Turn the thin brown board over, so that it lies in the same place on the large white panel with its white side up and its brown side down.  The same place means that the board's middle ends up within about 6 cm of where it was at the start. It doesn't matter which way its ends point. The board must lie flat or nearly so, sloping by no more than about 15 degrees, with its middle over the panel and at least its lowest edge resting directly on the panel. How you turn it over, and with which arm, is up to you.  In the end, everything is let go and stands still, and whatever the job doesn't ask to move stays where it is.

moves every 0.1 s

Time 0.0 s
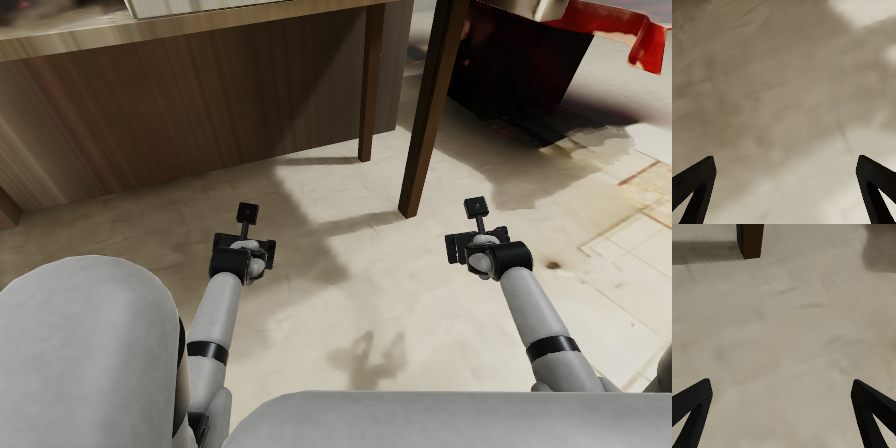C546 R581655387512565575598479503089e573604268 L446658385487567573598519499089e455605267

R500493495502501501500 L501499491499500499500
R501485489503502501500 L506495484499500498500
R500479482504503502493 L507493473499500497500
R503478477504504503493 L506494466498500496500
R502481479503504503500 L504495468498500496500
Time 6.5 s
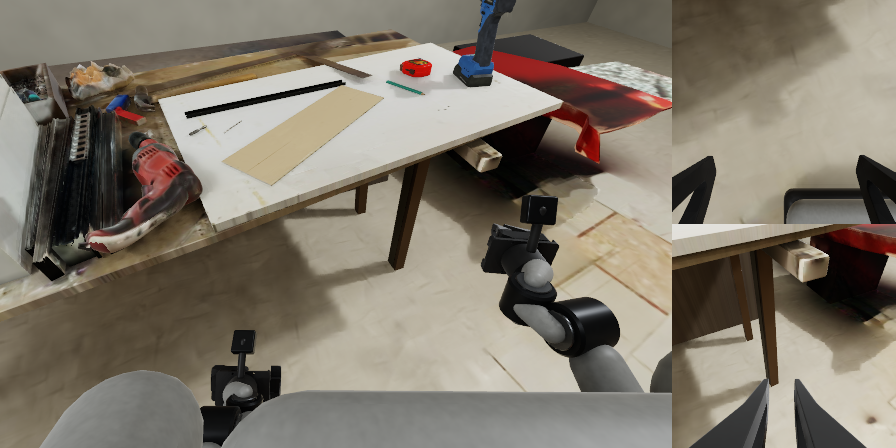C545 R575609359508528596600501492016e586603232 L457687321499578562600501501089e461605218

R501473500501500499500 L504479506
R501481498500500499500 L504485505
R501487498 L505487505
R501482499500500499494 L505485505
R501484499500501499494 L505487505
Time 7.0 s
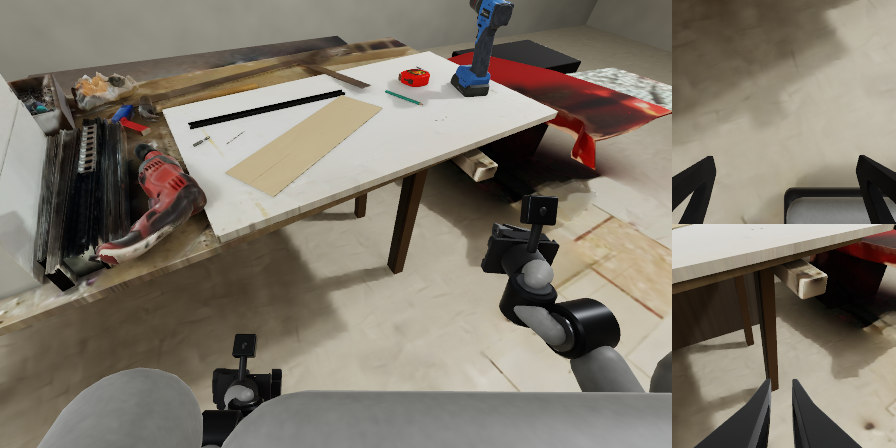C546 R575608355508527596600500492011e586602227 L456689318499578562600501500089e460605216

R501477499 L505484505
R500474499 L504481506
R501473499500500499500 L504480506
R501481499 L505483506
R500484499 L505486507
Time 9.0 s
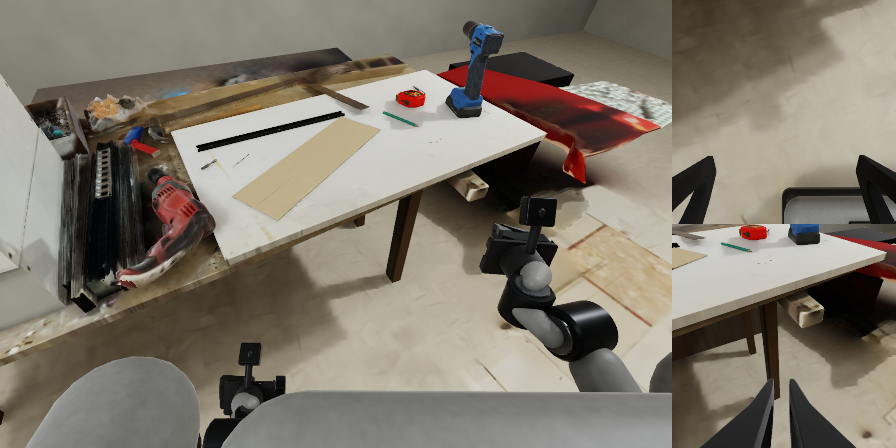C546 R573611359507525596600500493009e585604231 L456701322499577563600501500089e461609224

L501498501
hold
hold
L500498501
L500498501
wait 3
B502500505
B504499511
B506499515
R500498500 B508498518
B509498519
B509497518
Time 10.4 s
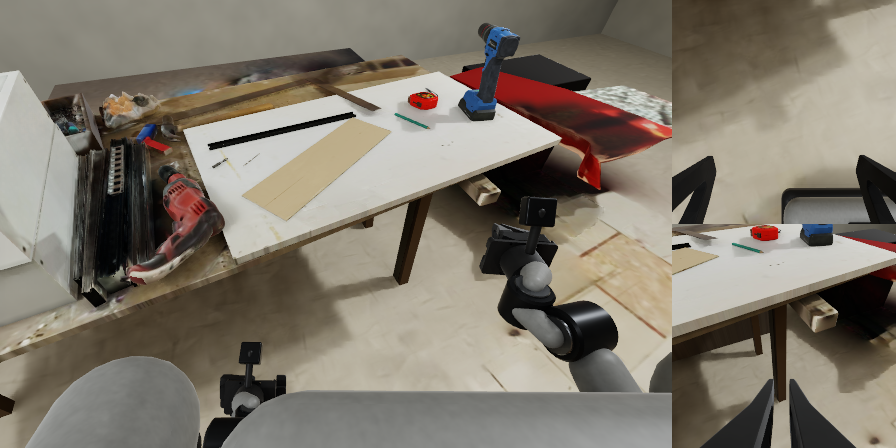C546 R574611359506525597600501493009e587604232 L458701322499577563600501501089e463609224

B509497518
B508497518
B508497518
B508497519
B509497519
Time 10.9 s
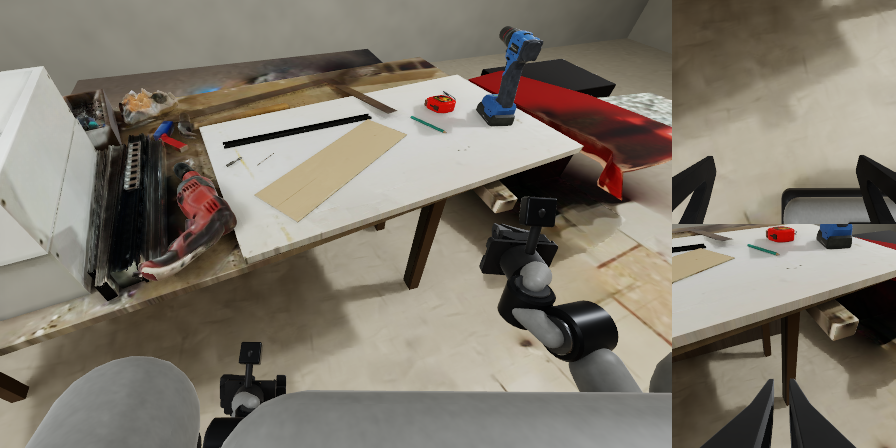C546 R573610356507525596600501493009e585603228 L456700320500577563600501500089e461608222

B509497519
B509497518
B509497518
B508497518
B508497518
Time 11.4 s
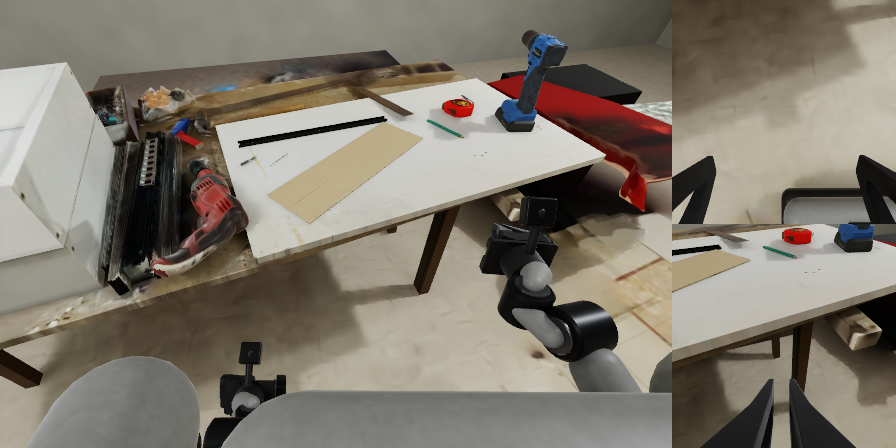C546 R573610356507525596600501492009e585603228 L456700320500577563600501500089e461608222

B508497519
B508497519
B509497519
B509497518
B509497518
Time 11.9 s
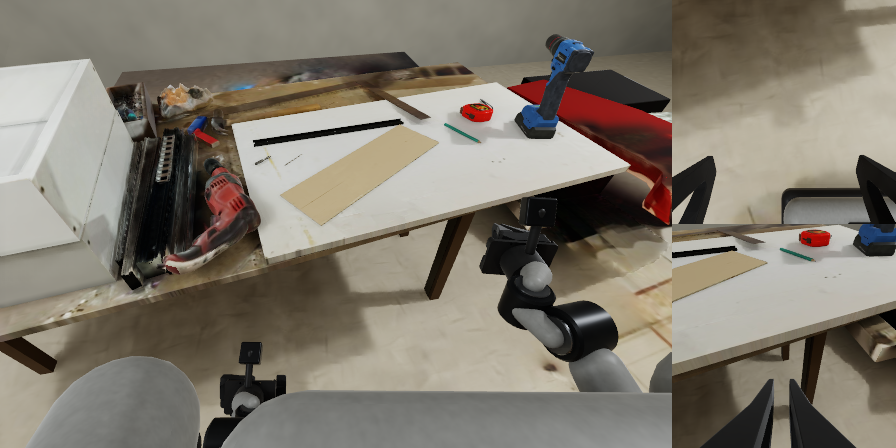C546 R574613356508525596600501492009e586606228 L458703320500577563600501499089e462611222

B508497518
B508497519
B508497519
B508497518
B509497518
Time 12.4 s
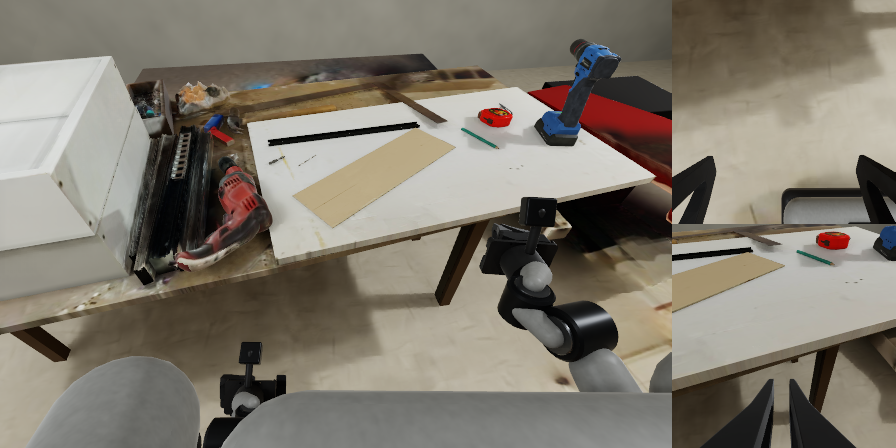C546 R574610357508525596600501492009e585604229 L457700321500577563600501499089e461609223

B509496518
B509496519
B508497518
B508497519
B508497518
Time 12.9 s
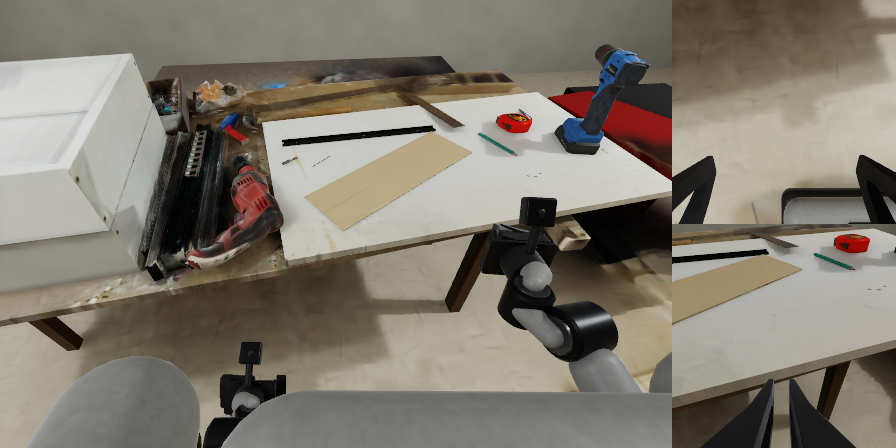C546 R571610357506525597600501493009e584603229 L455700320499577563600501501089e460608222

B508497518
B508497518
B508497519
B509497519
B509497519
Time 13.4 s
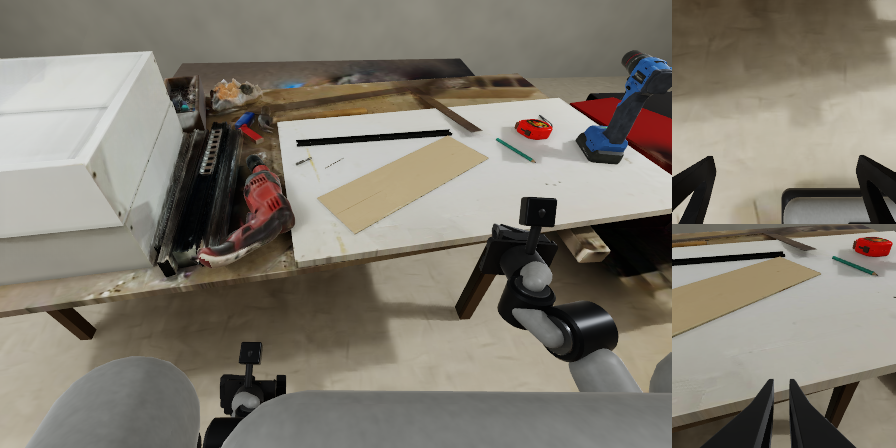C546 R574610357506525597600501493009e588603229 L458700319499577563600501501089e464608222

B509497518
B508498518
B508498518
B508498518
B509498519
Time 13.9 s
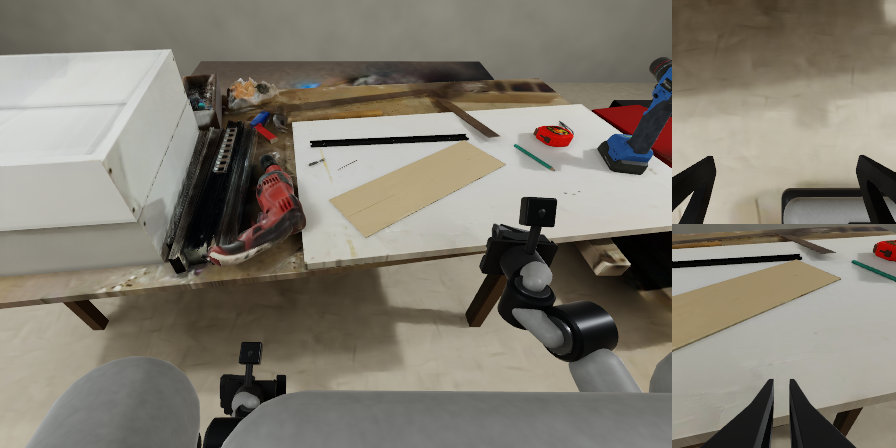C546 R574611357507525596600501493009e586605229 L457702320499577563600501500089e462610222

B509498518
B509499519
B509499518
B509499518
B509499519
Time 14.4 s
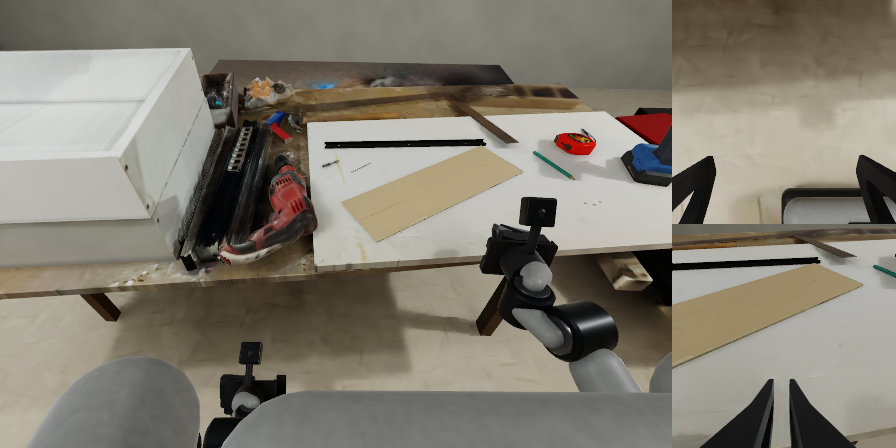C546 R575610361507525596600501493009e588603233 L459700324499577563600501500089e464608226

B509498519
B509498519
B509498518
B507499512
B505500507
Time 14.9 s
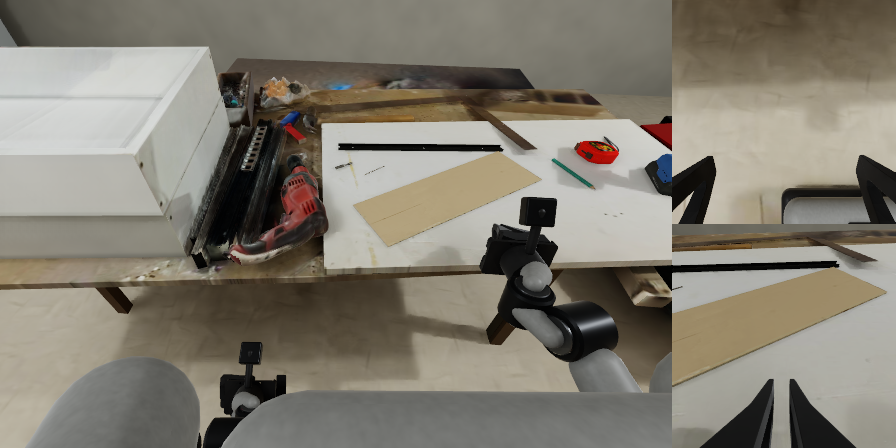C546 R575611356507525596600501492009e587604228 L458701319500577563600501500089e462609221

hold
hold
hold
hold
R500499508499500500500
R501499515498499500500
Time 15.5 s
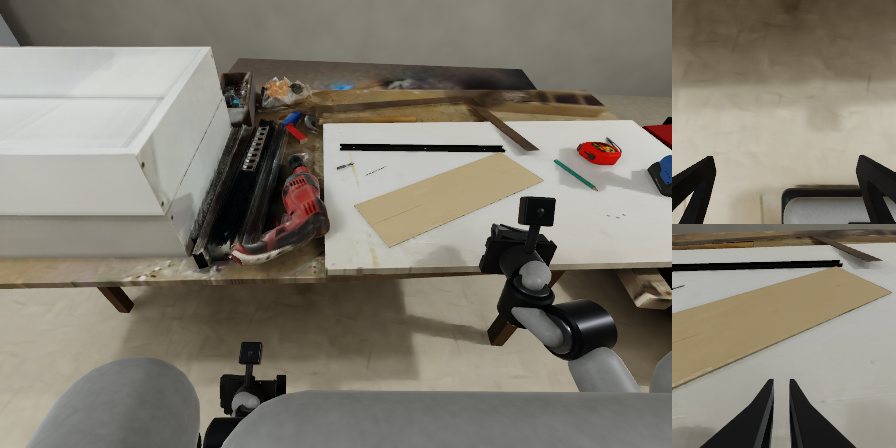C546 R575611357507526596600500492009e586604229 L458701319500577563600501500089e462609221

R501499527496499500500
R500499535495498500500e482509537
R499497531497498501500e476510531
R500495531497499501500
R500499535495499501500
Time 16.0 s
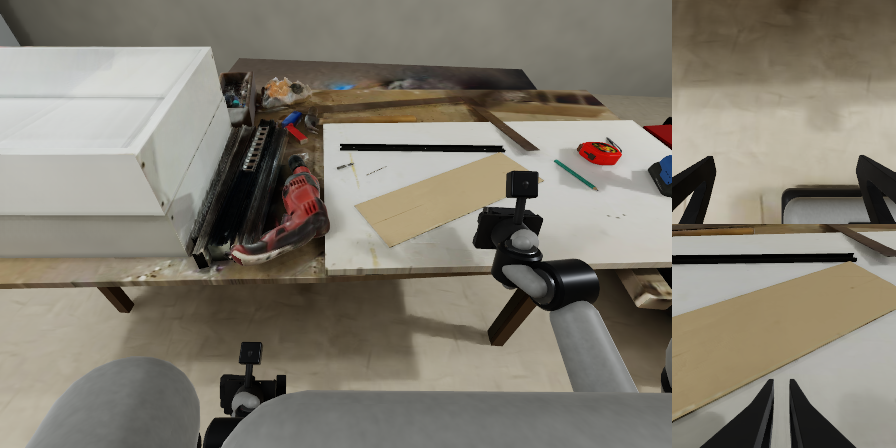C546 R576613371505535593600499495009e581607244 L458701319500577563600501500089e462609221

R500496540496499500500e486498543
R498494528e481501528
R497497526497498501500
R498501531494498501500
R500497539495498500500e489488542
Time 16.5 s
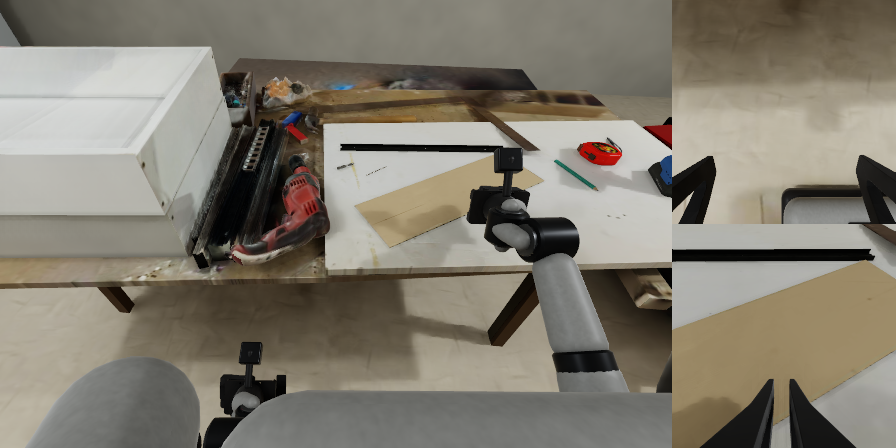C546 R576614385505543590600499495009e575605259 L457700319501577563600501498089e460609221

R497491529e486493529
R498495527497499501500
R499501531494499501500
R500498538495498500500
R498491528
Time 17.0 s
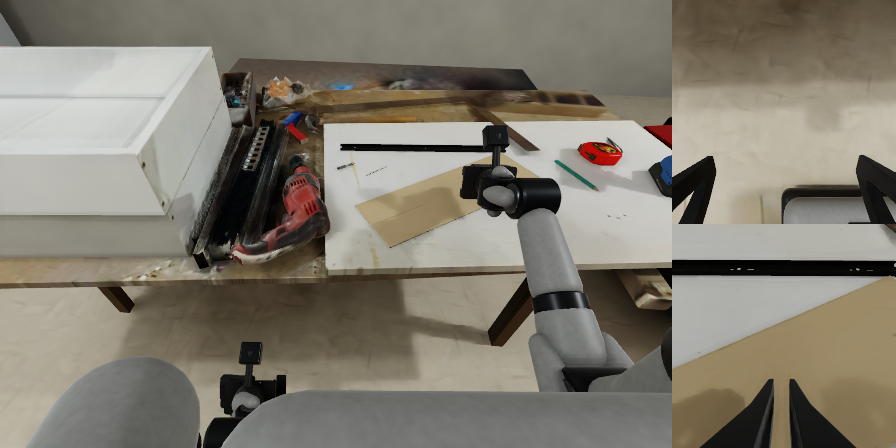C546 R577615399502549587600500498009e572598275 L457700319501577563600501498089e460609221

R499493528498498500500
R498499533495498500500e491474534
R499497539495498500500e490466541
R495488528
R499495522499499500500
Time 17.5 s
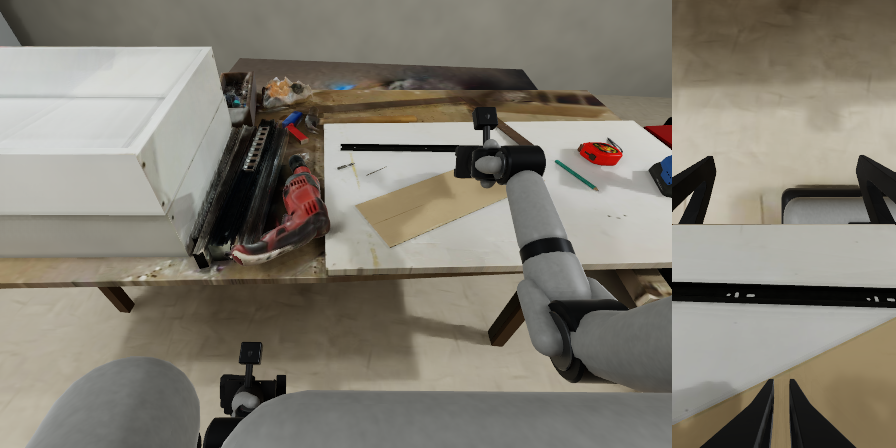C546 R576615413500555584600500501009e570587289 L457700319501577563600501498089e460609221

R500509520497499500500
R500511516
R499506509
R497504506
R498507502
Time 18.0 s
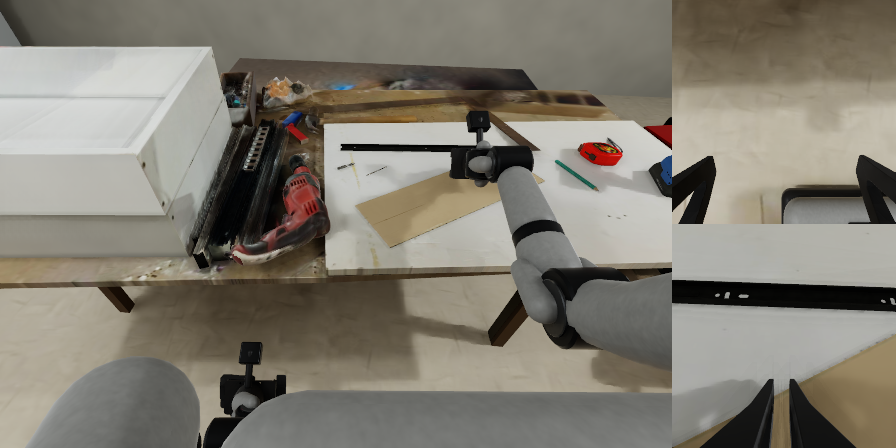C546 R576621418499557582600499501009e568581295 L457700319501577563600501498089e460609221

R499508500
R500506501
R499507500
R499506500
R499507499
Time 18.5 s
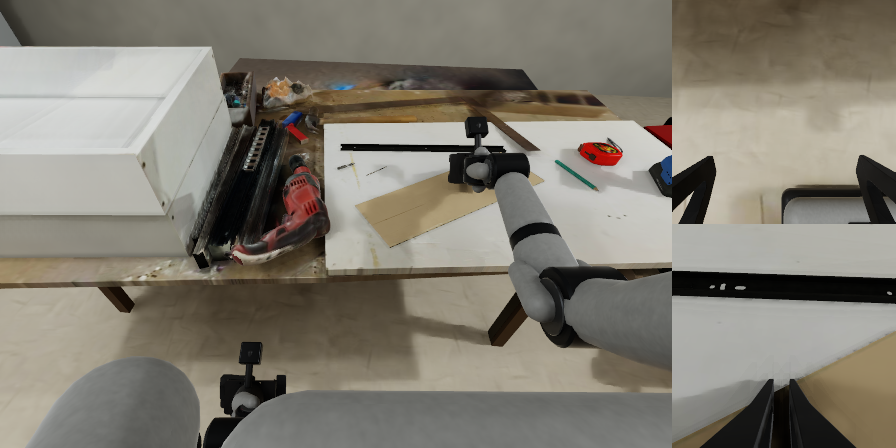C546 R576624419499556583600499501009e568581295 L457700319501577563600501498089e460609221

R499509499
R499509498
R499509497
R499508496
R499508496
R499509496
R499509496
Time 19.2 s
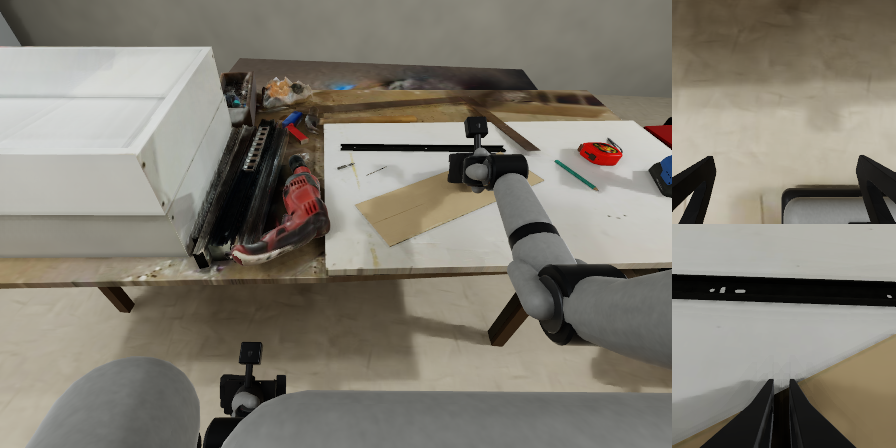C546 R576624419499555584600499501009e567581296 L457700319501577563600501498089e460609221

R499508496
R499508496
R500508496
R500508496
R500507496
R500507496
R500507496
R500507496
R500507496
R500507496
R500506493
R500505491
R501505487
R502505485
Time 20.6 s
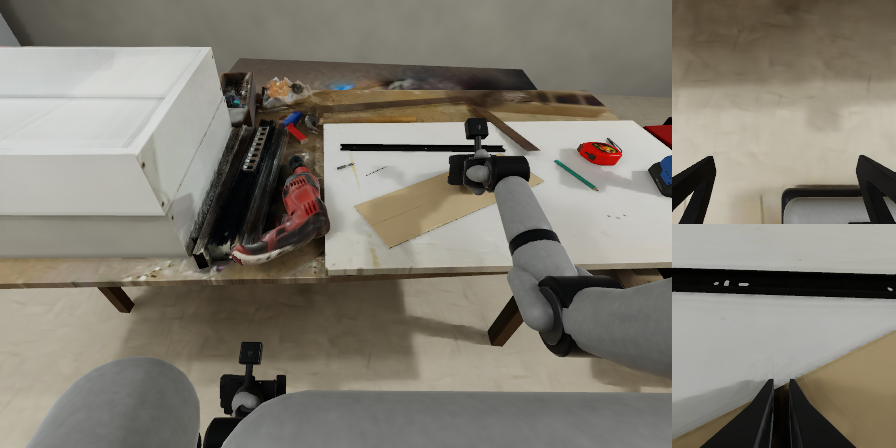C546 R576624417499555583600500502009e568584293 L457700319501577563600501498089e460609221

R503505484
R503505483
R503505483
R502505484
R502505484
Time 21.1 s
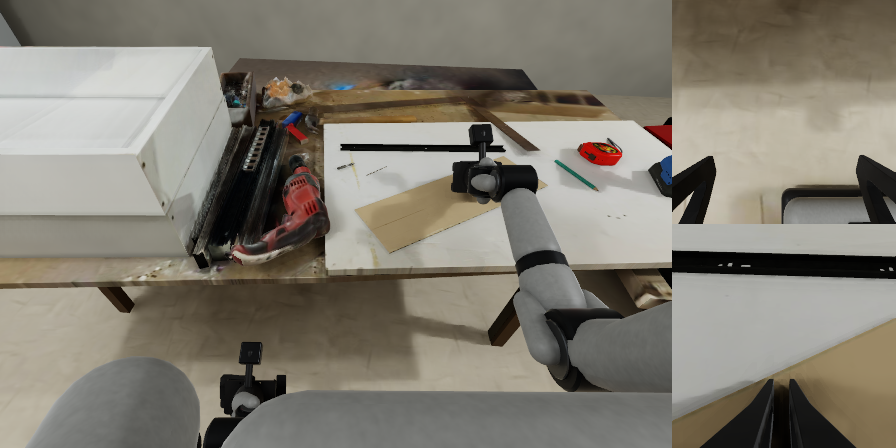C546 R576624411499555583600500501009e570590287 L457700319501577563600501498089e460609221

R502505483
R502505483
R501505484
R501505484
R501505483
